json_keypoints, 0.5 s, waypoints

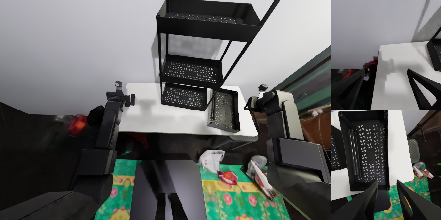R 526 -464 162, 25 -7 -97, -28 -96 0, 42. L 615 278 176, 85 10 -52, 2 -99 -16, 99. Base. Camera 218 26 685, 50 0 -87, 0 -100 0
{"right": {"points": [496.0, -455.7, 278.3, 534.5, -434.3, 162.5, 517.3, -493.6, 162.3]}, "left": {"points": [512.7, 265.7, 238.4, 615.6, 219.0, 166.4, 613.4, 336.5, 185.5]}, "base": [0.0, 0.0, 0.000]}

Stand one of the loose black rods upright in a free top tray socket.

{"right": {"points": [495.8, -455.7, 278.2, 534.2, -434.6, 162.3, 517.1, -493.7, 162.2]}, "left": {"points": [512.7, 265.8, 238.5, 615.6, 219.1, 166.6, 613.4, 336.6, 185.5]}, "base": [24.1, 6.2, 0.002]}
